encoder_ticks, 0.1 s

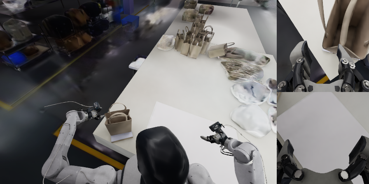R joints 6 48 24 -127 25 -31 67, 255 -440 366, 74 30 -60, 40 -91 4, 126. L joints 24 -13 -23 -82 27 -57 -12, 510 347 301, 48 -70 -53, -87 -45 -20, 57. Camera -87 78 1230, 66 -4 -75, -7 -100 0
2120,2591,2325,607,2330,1698,2811,126,2317,1895,1790,1118,2355,1397,1912,57

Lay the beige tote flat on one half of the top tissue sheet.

2120,2591,2325,607,2330,1698,2811,126,1943,1883,2233,1152,2398,1396,2040,56
